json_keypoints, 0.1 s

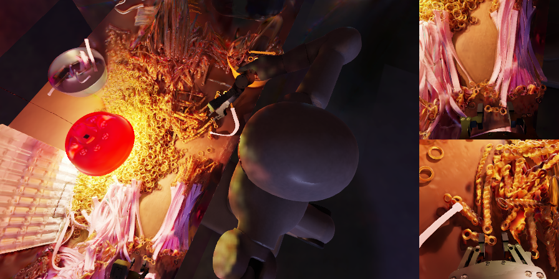R 313 -281 61, 35 47 -81, 91 -36 19, 25. L 277 417 183, 14 -56 -82, -97 -25 0, 35. Camera 123 155 1014, 15 -31 -94, -90 -44 0
{"right": {"points": [271.2, -337.5, 158.7, 293.0, -273.1, 57.3, 333.8, -289.1, 65.7]}, "left": {"points": [260.1, 483.8, 281.7, 250.6, 410.1, 183.5, 304.1, 424.0, 183.4]}}

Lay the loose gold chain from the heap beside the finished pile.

{"right": {"points": [272.8, -331.6, 154.9, 296.4, -267.9, 53.6, 336.5, -284.1, 62.3]}, "left": {"points": [260.0, 483.7, 281.5, 250.3, 410.0, 183.3, 303.9, 423.9, 183.2]}}
